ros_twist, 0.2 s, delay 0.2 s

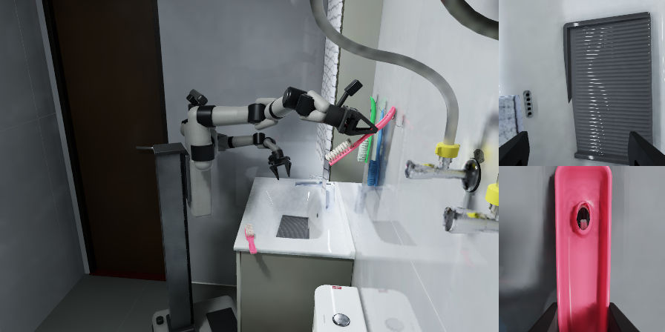R 373 -736 599, 85 -44 -29, -45 -89 5, 25. L 465 22 161, 5 -55 -83, -76 52 -38, 54. Base. Camera -279 -1557 851, 31 88 -34, 94 -34 0

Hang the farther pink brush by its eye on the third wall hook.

right_twist: {linear: {x: 0.015, y: -0.014, z: -0.035}, angular: {x: -0.13, y: -0.29, z: 0.00}}
right_gripper: {position: 0.000}
left_twist: {linear: {x: 0.000, y: 0.000, z: 0.000}, angular: {x: 0.00, y: 0.00, z: 0.00}}
left_gripper: {position: 0.055}
cmd_vel: {linear: {x: 0.000, y: 0.000}, angular: {z: 0.00}}
